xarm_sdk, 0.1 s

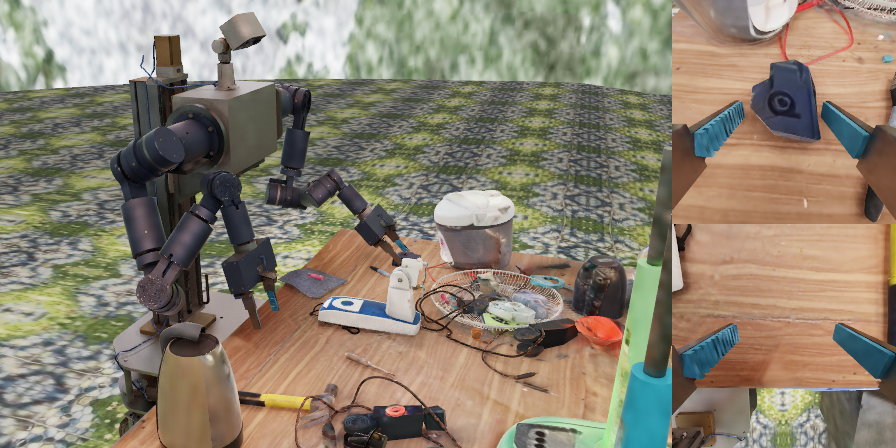R 307 -436 99, 28 -2 -96, 1 -100 2, 92. L 464 181 28, 70 2 -71, 2 -100 -1, 74. Camera 950 -1740 846, -32 88 -34, 94 34 0
right.set_servo_cartesian([306.8, -435.5, 98.7, 178.6, -16.2, 1.0])
right.set_gripper_position(846)
left.set_servo_cartesian([463.7, 181.4, 28.1, -179.5, -44.7, 1.1])
left.set_gripper_position(688)

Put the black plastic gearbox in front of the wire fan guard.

right.set_servo_cartesian([306.9, -435.5, 98.7, 178.6, -16.3, 1.0])
left.set_servo_cartesian([471.6, 170.6, 49.6, -179.5, -44.7, 1.2])
left.set_gripper_position(543)
